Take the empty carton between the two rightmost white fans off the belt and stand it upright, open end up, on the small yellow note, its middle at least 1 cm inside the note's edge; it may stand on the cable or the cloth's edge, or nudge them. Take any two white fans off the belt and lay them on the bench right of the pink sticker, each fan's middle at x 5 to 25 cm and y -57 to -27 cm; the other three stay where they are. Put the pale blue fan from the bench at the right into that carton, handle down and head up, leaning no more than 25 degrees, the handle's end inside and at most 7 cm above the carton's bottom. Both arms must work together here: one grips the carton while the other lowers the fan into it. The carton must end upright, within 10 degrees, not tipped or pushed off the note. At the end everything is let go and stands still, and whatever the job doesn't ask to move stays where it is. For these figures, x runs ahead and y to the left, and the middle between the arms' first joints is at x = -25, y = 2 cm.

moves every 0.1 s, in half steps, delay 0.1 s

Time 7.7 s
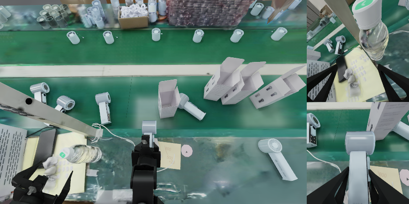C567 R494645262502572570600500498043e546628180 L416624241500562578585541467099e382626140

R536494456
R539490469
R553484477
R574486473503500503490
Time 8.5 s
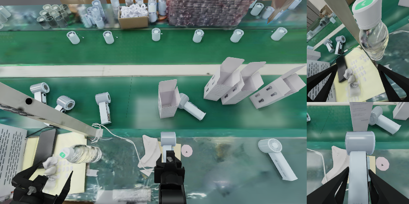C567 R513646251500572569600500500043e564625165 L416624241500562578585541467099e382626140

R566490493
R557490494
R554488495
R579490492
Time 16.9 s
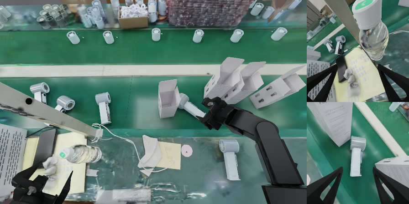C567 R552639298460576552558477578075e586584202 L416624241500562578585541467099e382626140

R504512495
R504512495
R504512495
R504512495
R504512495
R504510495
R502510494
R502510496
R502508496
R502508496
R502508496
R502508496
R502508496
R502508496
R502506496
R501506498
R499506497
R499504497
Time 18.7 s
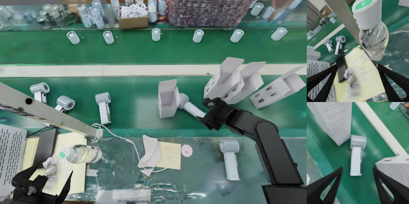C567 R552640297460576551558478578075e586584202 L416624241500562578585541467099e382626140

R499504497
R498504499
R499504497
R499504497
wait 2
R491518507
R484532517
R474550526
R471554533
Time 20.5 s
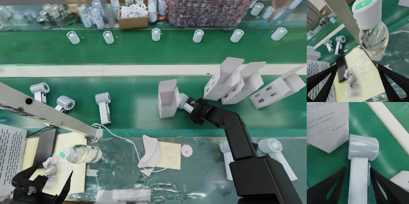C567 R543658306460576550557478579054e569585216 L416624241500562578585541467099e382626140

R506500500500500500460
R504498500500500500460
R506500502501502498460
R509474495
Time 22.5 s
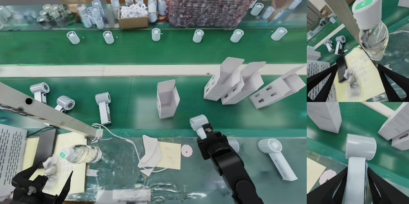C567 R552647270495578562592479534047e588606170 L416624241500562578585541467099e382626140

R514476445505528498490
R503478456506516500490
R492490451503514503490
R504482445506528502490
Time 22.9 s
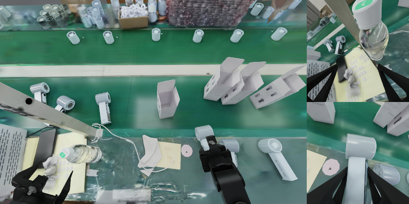C567 R555646260506579562595477519047e588609160 L416624241500562578585541467099e382626140

R497482455506518502490
R488508462503510503490
R500512474506514502490
R502520470504512502490
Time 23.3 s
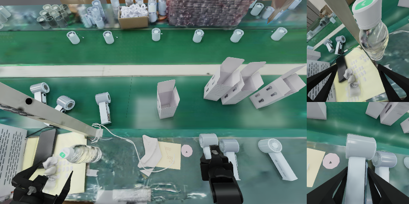C567 R556647251515578561597477505047e585613154 L416624241500562578585541467099e382626140

R500514478502506501490
R500508494e487512486
R503506503e488510493
R504514502
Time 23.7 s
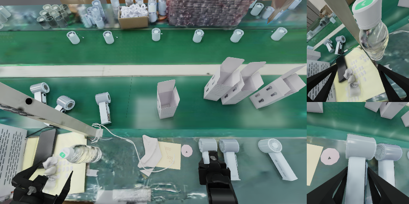C567 R556651248517577562597477501047e583615150 L416624241500562578585541467099e382626140

R508518497
R508518497
R503516499
R503516499
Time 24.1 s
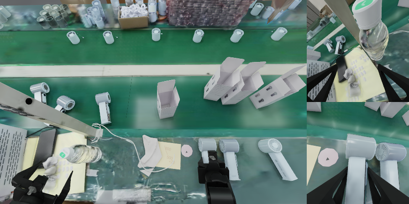C567 R556654248517577562597478500047e582616149 L416624241500562578585541467099e382626140

R503516497
R503510497
R502506496
hold
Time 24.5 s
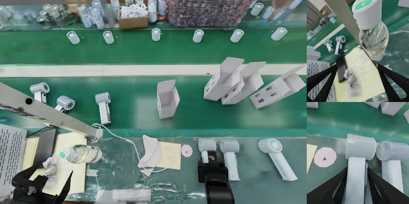C567 R557656248518577562597477500047e581617149 L416624241500562578585541467099e382626140

hold
R499500497500502500523
R501500498500502500523
R499500497499500502521
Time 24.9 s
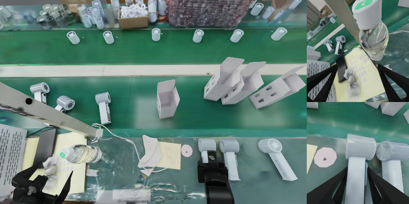C567 R556656248518576562597477500057e581617149 L416624241500562578585541467099e382626140

R501500498499500502505
hold
hold
hold
R498476490
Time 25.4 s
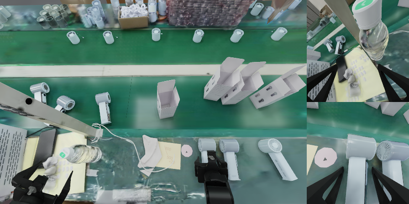C567 R556656248518576562597478500069e581617149 L416624241500562578585541467099e382626140

R495450485
R487410490507496499531
R486388496512496498531
R477404523521492502518
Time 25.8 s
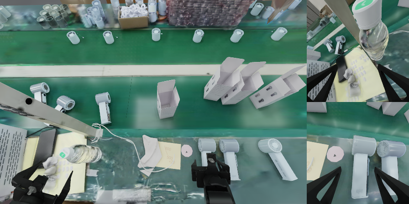C567 R553651245516579559598480500082e581617148 L416624241500562578585541467099e382626140

R464430545528490505500
R463454547522492505500
R454468548520490509500
R443476552524488510500
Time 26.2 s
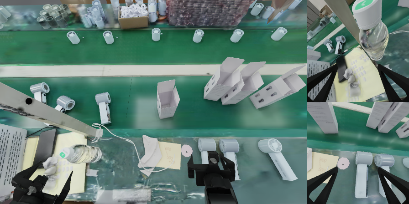C567 R547636252510569572598482503100e580617152 L416624241500562578585541467099e382626140

R455486546518492508500
R455492546517492507500
R454486552520490509500
R458488548518490510500
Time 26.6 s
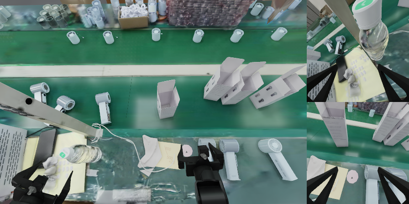C567 R537632261501556583599487508100e575620156 L416624241500562578585541467099e382626140

R458488548517492507500
R458490549517492507500
R456488547517492507500
R477496529509496504500
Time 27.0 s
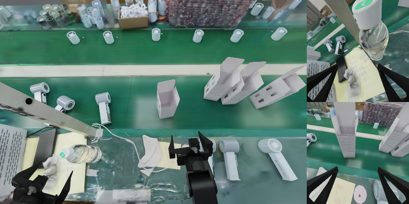C567 R529630269493546589599491513100e571622161 L416624241500562578585541467099e382626140

R482498523507496503500
R478494526509494504500
R476492527507496505500
R482494523506498502500e480508516
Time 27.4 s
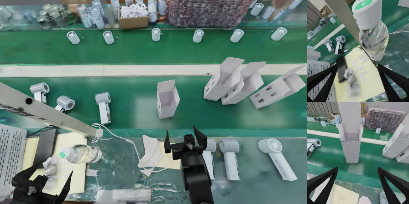C567 R525628274488538592598493516100e568623164 L416624241500562578585541467099e382626140

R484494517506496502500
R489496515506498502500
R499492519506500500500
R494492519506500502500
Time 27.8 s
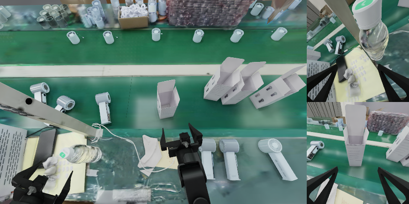C567 R520628277485534593598494518100e565624166 L416624241500562578585541467099e382626140

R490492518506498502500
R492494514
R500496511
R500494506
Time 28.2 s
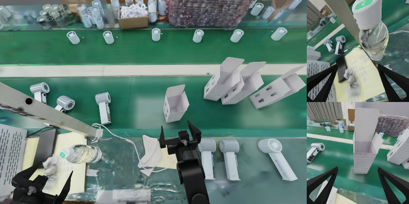C567 R519627279484532593598495519100e564625168 L416624241500562578585541467099e382626140

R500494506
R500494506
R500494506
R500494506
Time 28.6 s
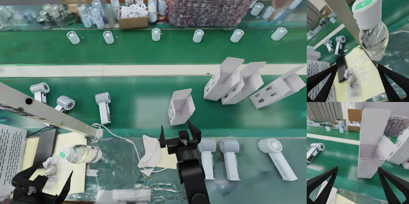C567 R520627279484532593598495519100e564625168 L416624241500562578585541467099e382626140

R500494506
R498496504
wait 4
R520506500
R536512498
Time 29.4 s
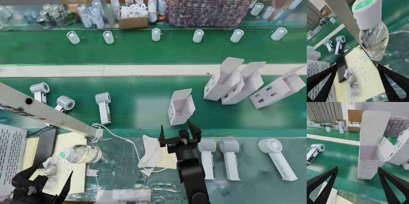C567 R519627280483531593598495520100e565624168 L416624241500562578585541467099e382626140

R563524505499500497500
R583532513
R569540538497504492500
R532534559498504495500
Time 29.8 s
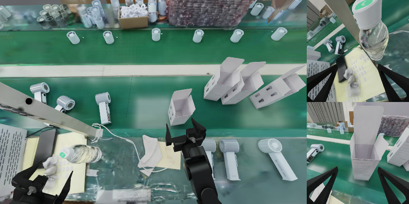C567 R526630282480530593598497522100e568622168 L416624241500562578585541467099e382626140

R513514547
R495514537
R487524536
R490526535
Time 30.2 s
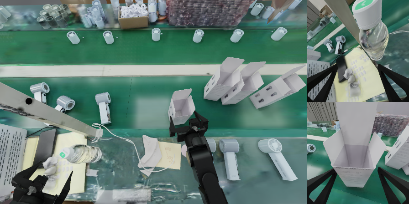C567 R528633291482530594598496520100e567621175 L416624241500562578585541467099e382626140

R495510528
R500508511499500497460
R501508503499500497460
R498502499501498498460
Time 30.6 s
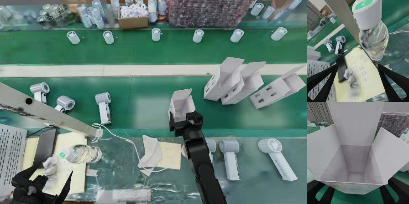C567 R528635296482531593598496520077e565620179 L416624241500562578585541467099e382626140

R498502499499498497460
R501502498499500497460
R500500500501500498460
R499472497
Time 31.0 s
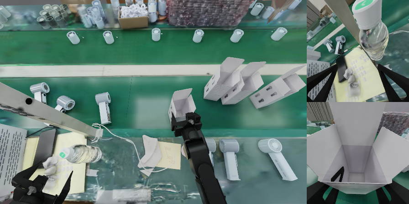C567 R527635296482531593598496520068e565620179 L416624241500562578585541467099e382626140

R499446497
R495440470503494499490
R494442448507490499490
R505456432505492498490
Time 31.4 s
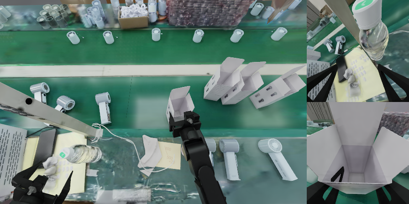C567 R524628293479532592597497523068e566620178 L416624241500562578585541467099e382626140

R508486423502492496490
R500486422503490497490
R499488419503490497490
R506488448503494497490e519500454
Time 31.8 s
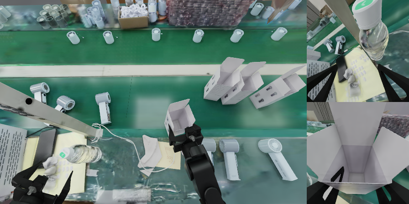C567 R522626279473532591596497529068e570621168 L416624241500562578585541467099e382626140

R506490450502492496490e518498453
R502488438503492497490
R497492419503490497490
R504498443502494496490
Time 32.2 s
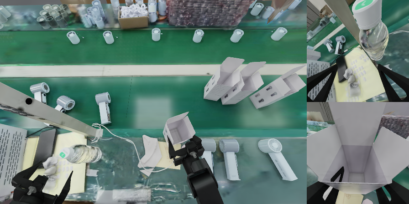C567 R520626268468531589594497535068e573622159 L416624241500562578585541467099e382626140

R506492450502494496490
R502490449503492497490
R502498438502492496490
R503504447500494496490
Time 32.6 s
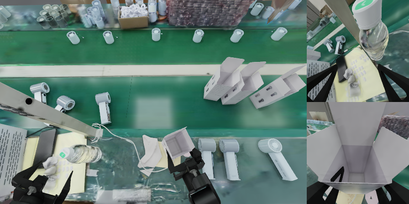C567 R518626260464531588592497539068e575621151 L416624241500562578585541467099e382626140

R504504469503496497490
R509510484504496495490
R513520490500498494490
R515526491499500493490
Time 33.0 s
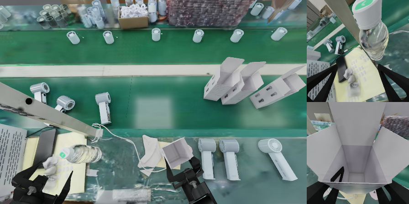C567 R517627253461529587591498542068e577620146 L416624241500562578585541467099e382626140

R513528490498500495490
R511526489
R509524489498500495490
R507524488498498495490
